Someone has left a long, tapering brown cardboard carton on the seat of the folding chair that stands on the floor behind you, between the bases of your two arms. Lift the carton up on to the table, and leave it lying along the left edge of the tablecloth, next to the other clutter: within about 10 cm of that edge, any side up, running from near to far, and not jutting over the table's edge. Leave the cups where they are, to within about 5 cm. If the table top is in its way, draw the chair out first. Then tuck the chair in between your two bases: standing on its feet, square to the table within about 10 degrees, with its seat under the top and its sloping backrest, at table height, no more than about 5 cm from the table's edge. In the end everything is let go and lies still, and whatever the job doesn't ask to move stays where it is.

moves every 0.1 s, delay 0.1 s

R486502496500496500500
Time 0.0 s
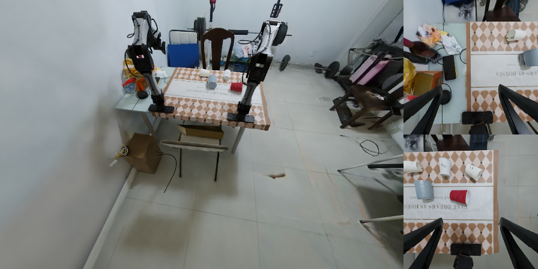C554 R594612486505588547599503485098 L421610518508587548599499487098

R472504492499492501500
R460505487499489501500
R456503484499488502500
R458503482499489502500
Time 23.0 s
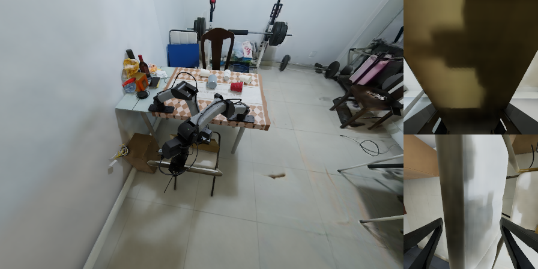C554 R469669316470591473515532594099 L495733397495600504487504401048

L506431484496497495490
L495433493498496497490
L484425500500495499490
L479417501500495499490
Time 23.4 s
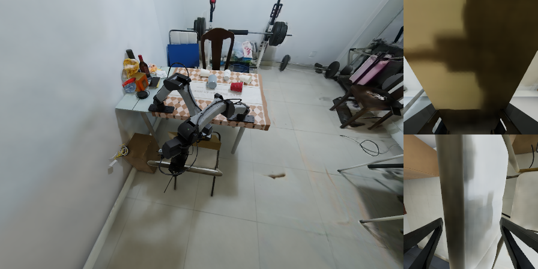C554 R469669316470591473515532594099 L495716393498600502489502401048

L481414500499495498490
L483415501499495498490
L481418503499494498490
L478419504500494499490
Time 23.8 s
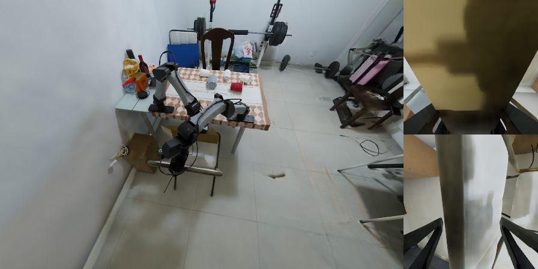C554 R469669316470592473515532594099 L489694394499600502493502400048

L477417504500494499490
L479414502499494498490
L481412501498494497490
L482413507498492496490
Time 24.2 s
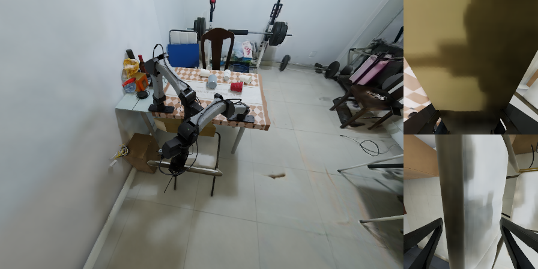C554 R469669316470592473515532594099 L481673395497600503498503400048

L481414513498490497490
L486423528499484497490
L492430539500479496490
L501446547500475496490
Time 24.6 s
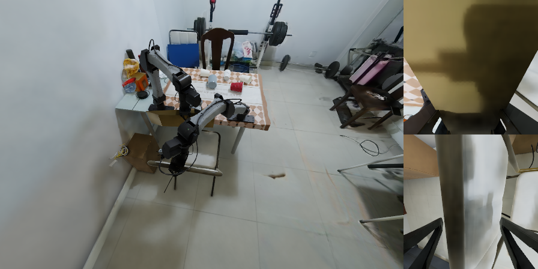C554 R469669316470592473515532594099 L477654399497600501510502400048

L508459551501474495490
L508469539501480494490
L510472536501482493490
L513472536500482492490
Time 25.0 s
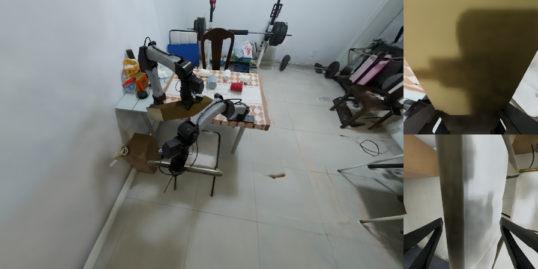C554 R469669316470592473515532594099 L480649414496600504533506406047

L512473531499484491490
L513472536499483490490
L512471538500484490490
L512472538500484491490
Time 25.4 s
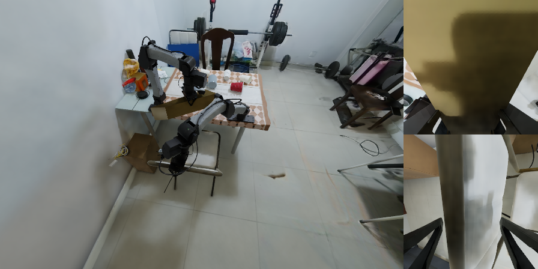C554 R469669316470592473515532594099 L483648423496600504548506413047

L512472542501484491490
L512473543501485491490
L512473544502486491490
L511474546502488491490
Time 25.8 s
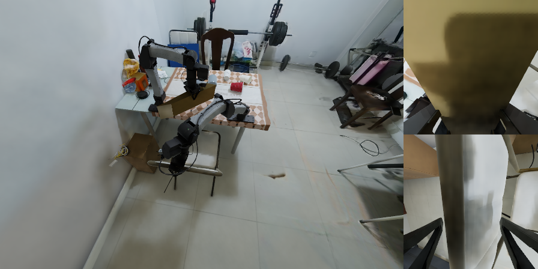C554 R469669316470592473515532594099 L487646436497600503565505424047

L511475546503490491490
L510477545503491492490
L511478546504492493490
L511480546504493494490
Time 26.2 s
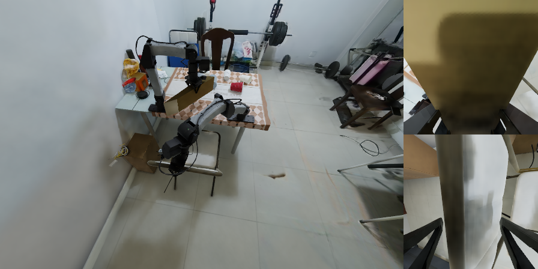C554 R469669316470592473515532594099 L489644452499600503577503436047

L511481546504493494490
L510482547505494494490
L510481548505494494490
L510481548505494494490
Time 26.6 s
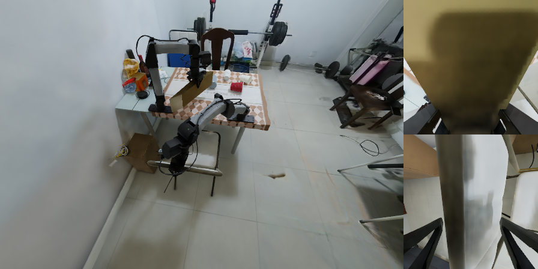C554 R469669316470592473515532594099 L491644465498600503583503444047

L507481549505494494490
L504481549506494494490
L502481548506494494490
L498481548506494494490
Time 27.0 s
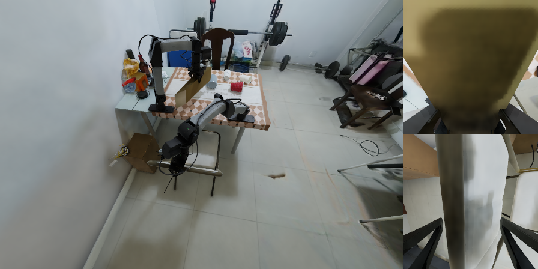C554 R469669316470592473515532594099 L492644481498600503589503454047

L495481549506494495490
L493482548506495495490
L489482546505495495490
L485483544505496495490
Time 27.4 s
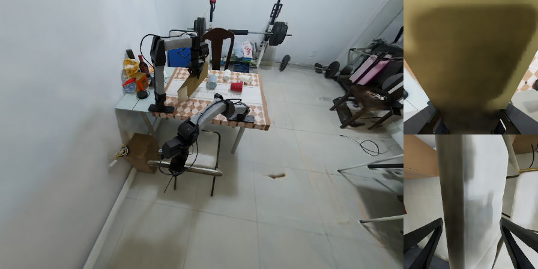C554 R469669316470592473515532594099 L488645495498600503593503462047

L483482543505496495490
L480483541505497495490
L478483538505497495490
L476484536505498495490
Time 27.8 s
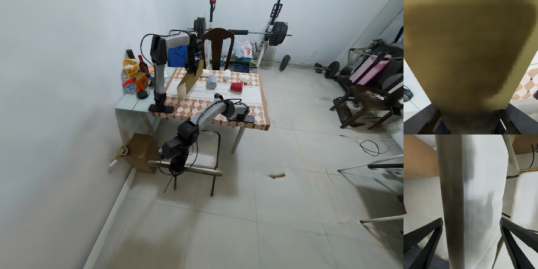C554 R469669316470592473515532594099 L481646506497600502595503469047

L473484534505498496490
L471485533505499496490
L471486531505500496490
L470486531505500496490
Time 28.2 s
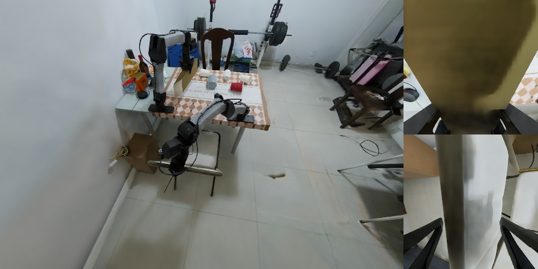C554 R469669316470592473515532594099 L470647515497600500597503475047

L469488530505500497490
L469488529505500497490
L468488530505500497490
L467487530505500497490
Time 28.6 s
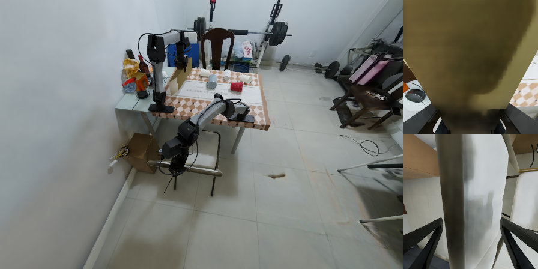C554 R469669316470592473515532594099 L458649523497600498598502479047

L468486531505501497490
L468485531506501497490
L467484530506501498490
L467484528506500498490
